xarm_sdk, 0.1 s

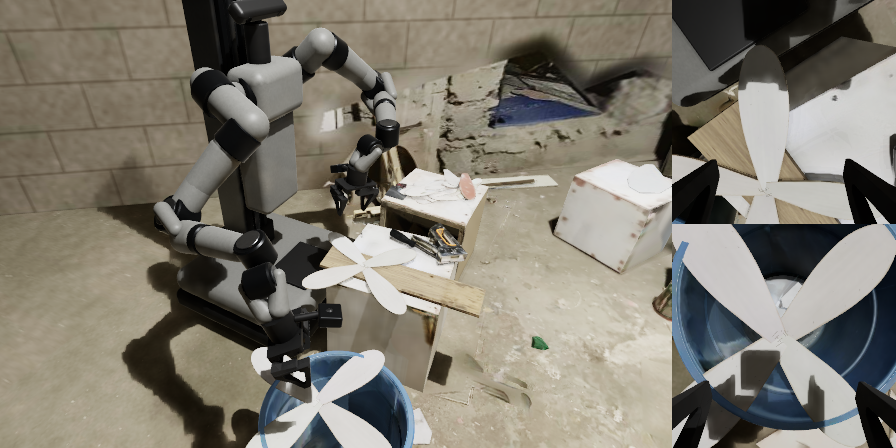R 436 -453 411, 35 13 -93, 55 -83 9, 89. L 284 34 441, -9 -8 -99, 50 86 -11, 77. Base. Camera 723 -849 1064, -40 72 -56, 87 49 0
right.set_servo_cartesian([435.9, -452.9, 411.3, 174.5, -21.1, 35.3])
right.set_gripper_position(843)
left.set_servo_cartesian([284.2, 34.4, 440.9, -173.7, -2.3, 149.8])
left.set_gripper_position(731)
base.move(0.0, 0.0, 0.0)

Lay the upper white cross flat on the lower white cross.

right.set_servo_cartesian([434.8, -454.6, 411.3, 175.9, -19.6, 33.7])
right.set_gripper_position(840)
left.set_servo_cartesian([283.1, 31.0, 441.6, -175.4, -2.5, 149.7])
left.set_gripper_position(732)
base.move(-0.2, 0.3, 0.0)
